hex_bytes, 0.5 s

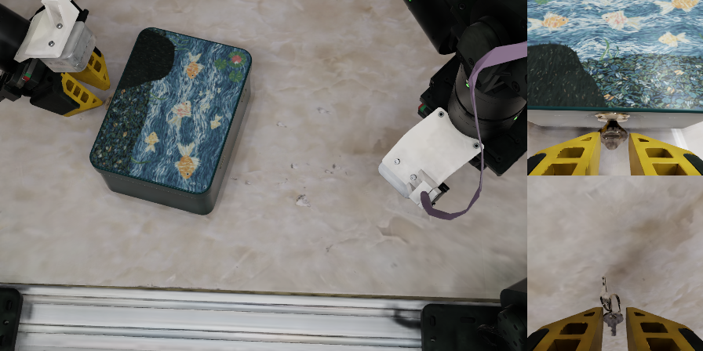R 202 606 280, 16 98 14, -67 1 74, 12. L -180 642 352, 73 65 -21, -26 -2 -97, 16. Camera 709, 0 93 37, 100 0 0

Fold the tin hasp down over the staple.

800800800800800800FFF7BB7FE870800800800D6C
